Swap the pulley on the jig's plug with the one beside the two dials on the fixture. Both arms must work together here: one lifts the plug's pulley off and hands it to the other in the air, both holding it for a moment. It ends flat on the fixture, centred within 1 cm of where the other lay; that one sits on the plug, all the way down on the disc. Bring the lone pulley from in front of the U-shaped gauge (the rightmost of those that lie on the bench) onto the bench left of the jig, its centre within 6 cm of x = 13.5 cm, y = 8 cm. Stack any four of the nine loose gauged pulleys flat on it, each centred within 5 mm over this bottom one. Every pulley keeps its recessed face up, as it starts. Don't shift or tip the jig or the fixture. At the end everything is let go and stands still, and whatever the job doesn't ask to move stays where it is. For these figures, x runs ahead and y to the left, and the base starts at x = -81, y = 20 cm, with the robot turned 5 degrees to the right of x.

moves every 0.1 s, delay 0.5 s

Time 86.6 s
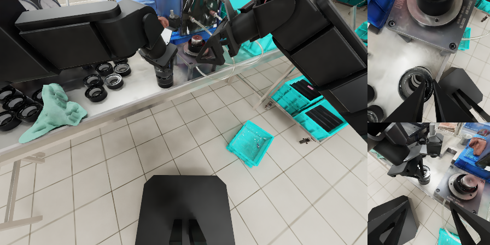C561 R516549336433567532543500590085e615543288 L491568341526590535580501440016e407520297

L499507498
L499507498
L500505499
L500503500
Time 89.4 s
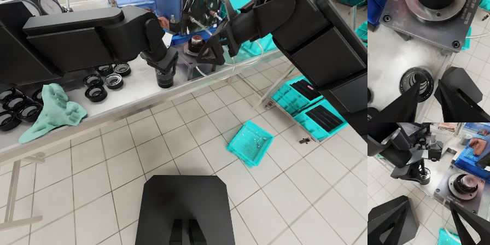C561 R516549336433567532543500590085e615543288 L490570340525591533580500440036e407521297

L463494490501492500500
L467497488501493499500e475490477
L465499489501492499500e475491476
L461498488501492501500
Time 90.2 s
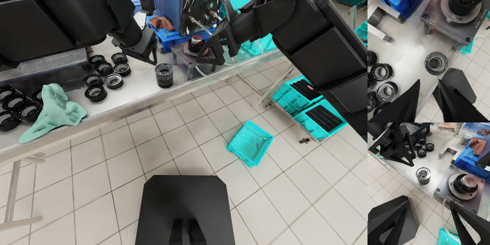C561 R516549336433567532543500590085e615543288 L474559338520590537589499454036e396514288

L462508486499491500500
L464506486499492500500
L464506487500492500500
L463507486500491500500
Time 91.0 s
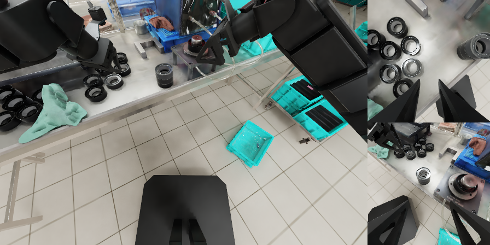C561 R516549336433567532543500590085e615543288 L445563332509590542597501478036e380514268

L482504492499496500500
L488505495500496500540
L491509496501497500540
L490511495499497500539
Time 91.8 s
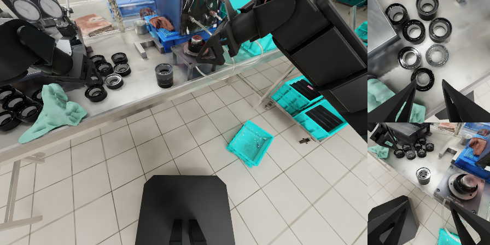C561 R516549336433567532543500590085e615543288 L426570327502590543600500494061e373514254

L494502499
L494505498
L495504498
L494502498
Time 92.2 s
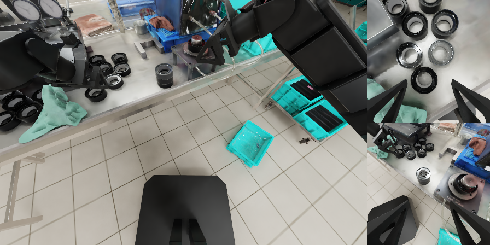C561 R516549336433567532543500590085e615543288 L425574326502591542600500495089e373516253

L495500499
L495499499
L495499499
L496499498
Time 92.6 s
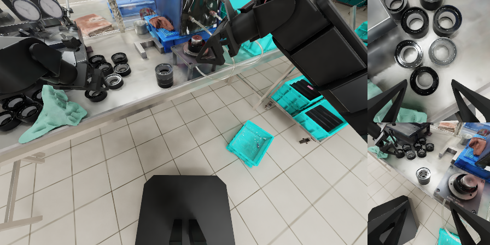C561 R516549336433567532543500590085e615543288 L424576326502591542600500496089e373517252

L496499498
L496499498
L497499499
hold
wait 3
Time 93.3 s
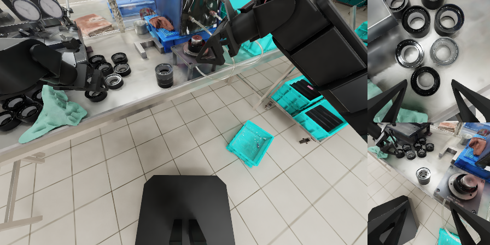C561 R516549336433567532543500590085e615543288 L423577326501591542600500496089e373517252

L499500500
L497500500
L496500501
L495500502
L497500502
L498500501
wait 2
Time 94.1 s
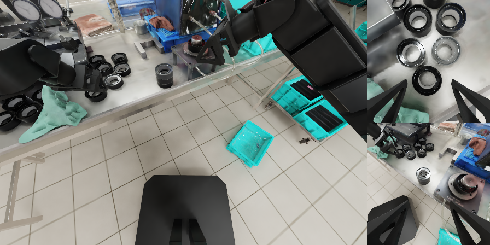C561 R516549336433567532543500590085e615543288 L423577325501591542600500496089e372517251

hold
L500502501
L500505501
L500512500
L501516499
L502515498
L503511500
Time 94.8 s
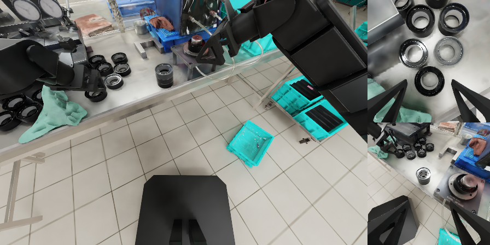C561 R516549336433567532543500590085e615543288 L421577326501591542600500497089e372517251

L503506500
L503504499
L504503500499501500465
L504503500499501500465
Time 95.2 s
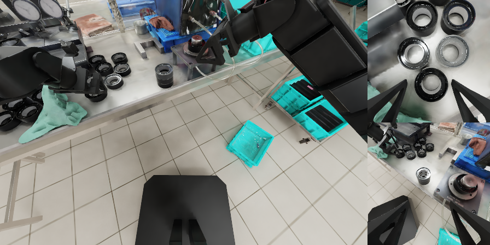C561 R516549336433567532543500590085e615543288 L420580326501590544600500498089e372518251

L504503500499501500479
L504502500499501500489
L504502500500501500489
L504502500500501500489
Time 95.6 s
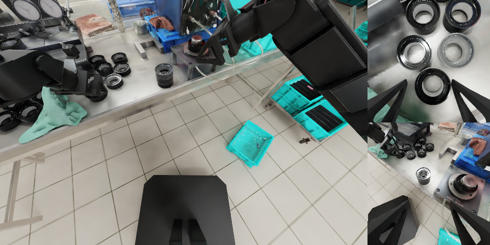C561 R516549336433567532543500590085e615543288 L420582326500590544600500498082e372519251

L504496499
L503490499
L506476500
L507463503501502500490
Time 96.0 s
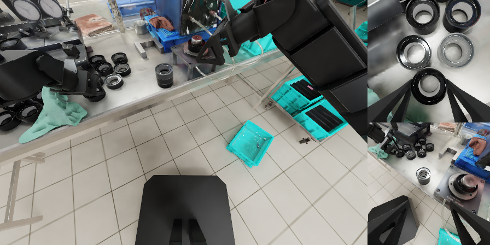C561 R516549336433567532543500590085e615543288 L420582326500590544600500498066e372519251

L522458510504507499490
L534460515505510499490
L542468515504511499490
L541473514505511499490
L538476512504511499490e511504523
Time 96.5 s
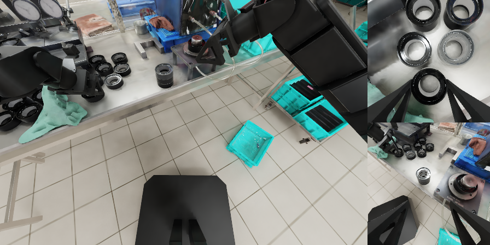C561 R516549336433567532543500590085e615543288 L420580325500592539600501498066e373518252

L536476512503510500490e512503524
L538478514504510499490
L536480513503510499490
L533478514503509499490
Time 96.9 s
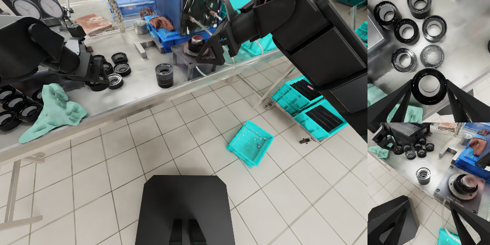C561 R516549336433567532543500590085e615543288 L432570329505592539599500488066e375516259

L532479514503508499490
L532480513503509500490
L534482509503510500490e517486522
L535483506502511499490e517485520
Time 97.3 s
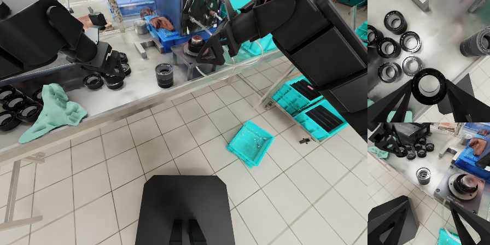C561 R516549336433567532543500590085e615543288 L447564332511592538596500473066e381518269

L531486504502511500490
L529491505502509500490
L526493504503509499490
L524494503502508499490
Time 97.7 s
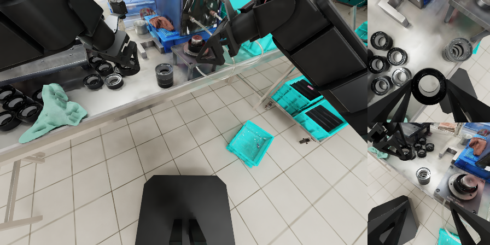C561 R516549336433567532543500590085e615543288 L460559335517591537592499460066e387516278

L512494504502503500490e507490506
L508499507e506490505
L505498509502501500490
L507500509
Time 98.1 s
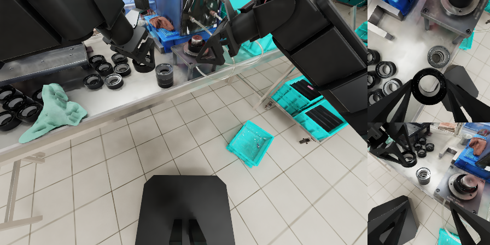C561 R516549336433567532543500590085e615543288 L474558336523591534584500446066e394514286

L506499508
L505499506502501499490
L504499504
L502501505
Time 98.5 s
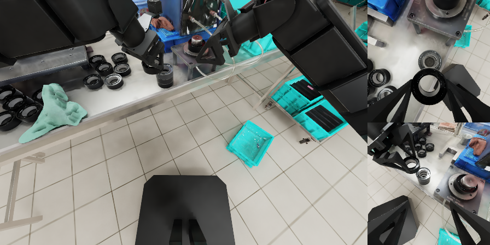C561 R516549336433567532543500590085e615543288 L479560336524591533581500441066e398513289

L503501506
L503502506e505497504
L502500505e503495502
L501497503
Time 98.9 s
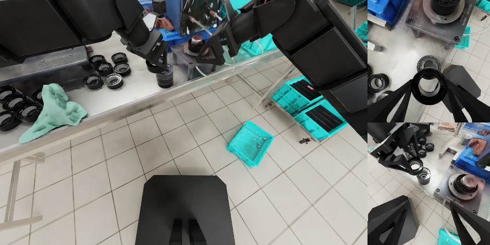C561 R516549336433567532543500590085e615543288 L481560339525591533580500440066e399513291

L501490504
L501489504
L501489503
L501490503
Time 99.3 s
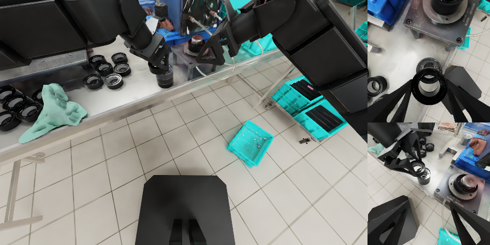C561 R516549336433567532543500590085e615543288 L482563340525591533580500440066e400514292

L501492503
L501495501
L500497501
L500497500
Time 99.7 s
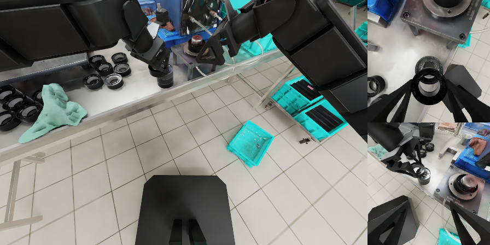C561 R516549336433567532543500590085e615543288 L482565340524591532580500440066e401513292

L500498500
hold
hold
hold
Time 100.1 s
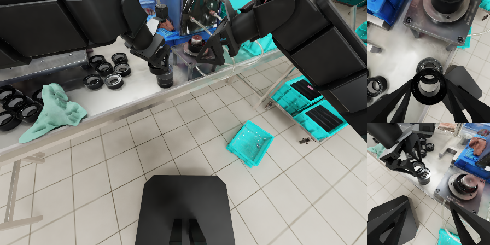C561 R516549336433567532543500590085e615543288 L482563340525591534580500440066e401513292

L501501501
L503501503
L505503506
L506504508
L506505508
L503506505
L503508504
L503510503
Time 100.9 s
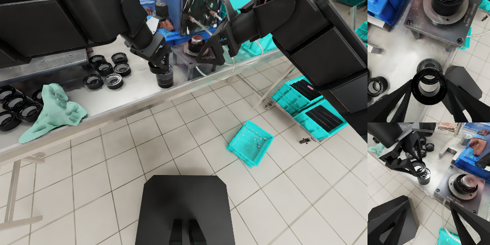C561 R516549336433567532543500590085e615543288 L483562341525590534580500440066e401513292

L503510503
L501510501
L500511500
L499510500
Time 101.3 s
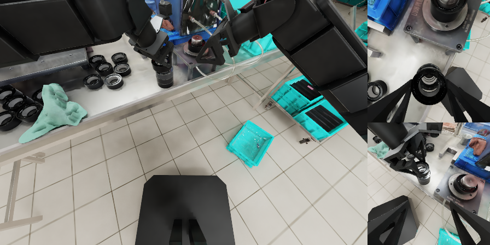C561 R516549336433567532543500590085e615543288 L485562343526590535580500440066e403513294

L499509499
L499507500
L499507500
L500507500
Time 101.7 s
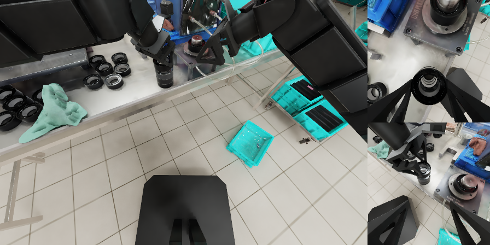C561 R516549336433567532543500590085e615543288 L486563344526590535580500440066e404513295

L499507499
L500505499
L500503500
L501502500
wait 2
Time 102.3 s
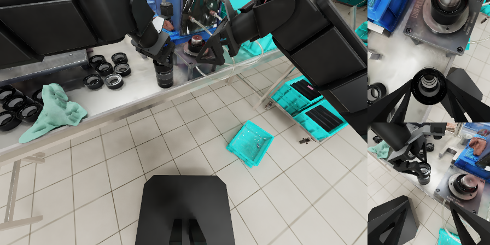C561 R516549336433567532543500590085e615543288 L486563345526590535580500440066e404514295

hold
hold
hold
L500501500
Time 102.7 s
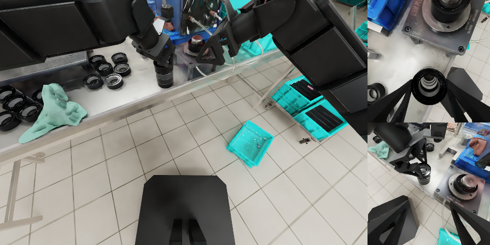C561 R516549336433567532543500590085e615543288 L486564345526590535580500440066e404514295

hold
L500502500
hold
L500501500500500500531
L500500500500500500531
L500500500500500500522
hold
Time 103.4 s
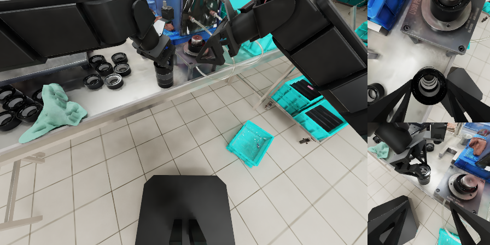C561 R516549336433567532543500590085e615543288 L486565344526590534580500440066e404514295

hold
hold
hold
L499494500
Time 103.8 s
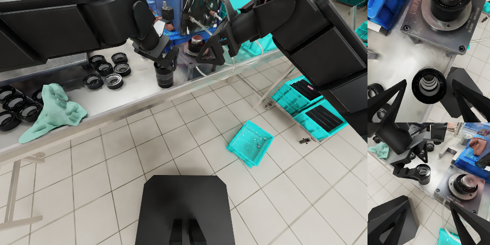C561 R516549336433567532543500590085e615543288 L486565344526590535580500440093e404515295

L500488500
L499474501
L499462502
L489460511502496499500
L479469516502492499500
L469485520501488500500
L462493522501487500500
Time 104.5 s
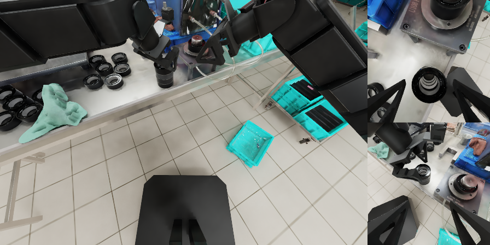C561 R516549336433567532543500590085e615543288 L485565344525591533580500440095e404514295

L459496523500487500500
L471497515500491500500
L472499515501491500500
L469502517501489500500
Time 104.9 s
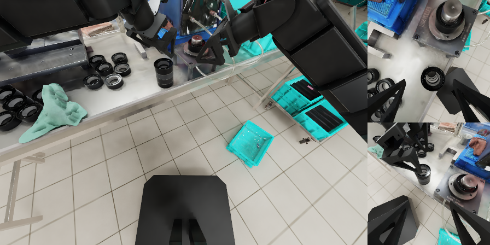C561 R516549336433567532543500590085e615543288 L483554347523591535583500444095e404509294

L460504521500487500500
L469504515500490500500
L470507514500490500500
L469510515499490500500
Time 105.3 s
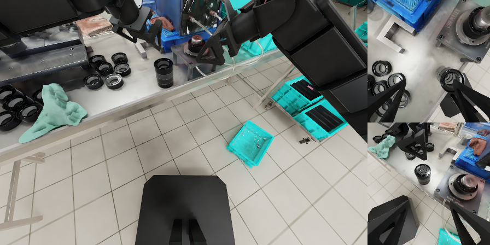C561 R516549336433567532543500590085e615543288 L472554354518591537589500455095e400508291

L461513519499488500500
L468510514500490500500
L469510512499490500500
L467511514499490500500
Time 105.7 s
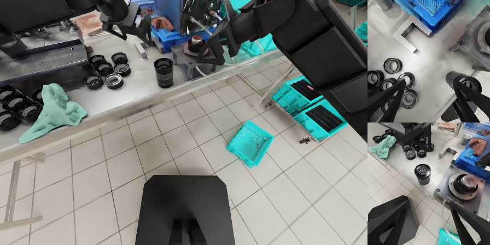C561 R516549336433567532543500590085e615543288 L462555361514590541594500467095e398509290

L461513519499487500500
L470510512499490500500
L472510512500491500500
L471512514500491500500
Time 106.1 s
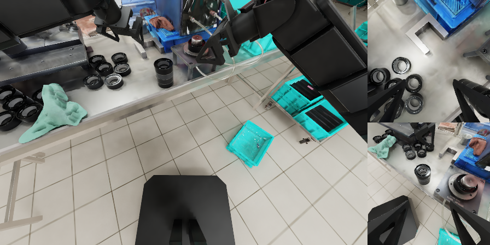C561 R516549336433567532543500590085e615543288 L453558367510590542598500478095e398511289

L467514515499490500500
L475509510499492500500
L486510507500495500487
L493513505500497500487
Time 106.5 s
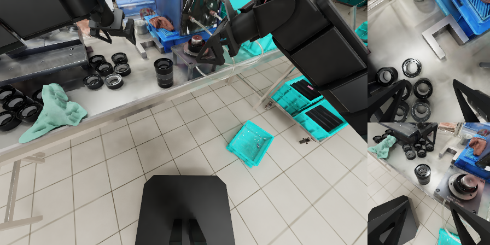C561 R516549336433567532543500590085e615543288 L443562373505590543600499491095e398512289

L494516503499497500493
L494512503
L495507503
L496505502
